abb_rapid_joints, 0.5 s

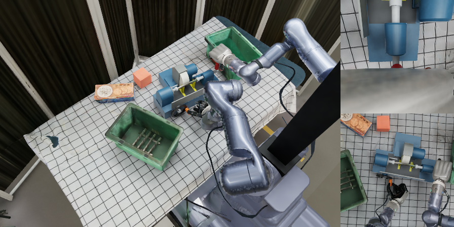R joints 72 -78 26 -102 19 87 -83, 483 -235 159, 8 -2 -100, 98 -17 9, 36, tips -13 92 122, -28 122 144, -27 72 89, -41 85 76, -54 84 63. L joints -124 -104 27 -89 9 41 103, 418 6 54, 74 53 -42, 6 -67 -74, 18, tips 0 100 109, 18 120 135, 22 85 85, 38 88 75, 62 88 84. Camera -26 490 1081, 41 -34 -85, -63 -77 0
T_ROB_R: MoveAbsJ [71.8,-77.9,26.1,-102.1,18.8,87.0,-82.6], vmax, fine, tool0;
T_ROB_R: g_MoveTo 36.0;
T_ROB_R: Set_thumb [-13.4,91.8,121.5];
T_ROB_R: Set_index [-28.4,121.9,144.3];
T_ROB_R: Set_middle [-27.2,71.7,88.6];
T_ROB_R: Set_ring [-41.1,84.5,76.3];
T_ROB_R: Set_little [-54.3,83.9,62.8];
T_ROB_L: MoveAbsJ [-123.9,-104.5,27.2,-89.3,8.7,41.2,103.4], vmax, fine, tool0;
T_ROB_L: g_MoveTo 17.7;
T_ROB_L: Set_thumb [0.0,100.4,109.1];
T_ROB_L: Set_index [17.7,119.7,134.7];
T_ROB_L: Set_middle [22.0,85.1,84.8];
T_ROB_L: Set_ring [37.6,88.2,74.9];
T_ROB_L: Set_little [62.1,88.0,84.4];

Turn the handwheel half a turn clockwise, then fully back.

T_ROB_R: g_MoveTo 42.7;
T_ROB_R: Set_thumb [-13.3,92.3,120.9];
T_ROB_R: Set_index [-28.4,121.2,144.1];
T_ROB_L: MoveAbsJ [-124.9,-100.4,27.1,-93.8,9.8,41.7,103.2], vmax, fine, tool0;
T_ROB_L: g_MoveTo 0.0;
T_ROB_L: Set_thumb [0.0,100.3,109.3];
